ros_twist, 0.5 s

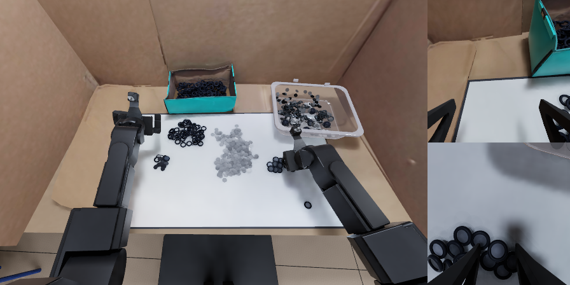R 474 -256 18, 33 5 -94, 17 -99 1, 40. L 614 282 105, 84 12 -52, 3 -98 -17, 99. Base. Camera 218 26 605, 50 -1 -87, -1 -100 0

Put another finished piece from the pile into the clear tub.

right_twist: {linear: {x: 0.001, y: 0.000, z: 0.000}, angular: {x: 0.00, y: 0.00, z: 0.00}}
right_gripper: {position: 0.030}
left_twist: {linear: {x: 0.000, y: 0.000, z: 0.000}, angular: {x: 0.00, y: 0.00, z: 0.00}}
left_gripper: {position: 0.100}
cmd_vel: {linear: {x: 0.000, y: 0.000}, angular: {z: 0.000}}
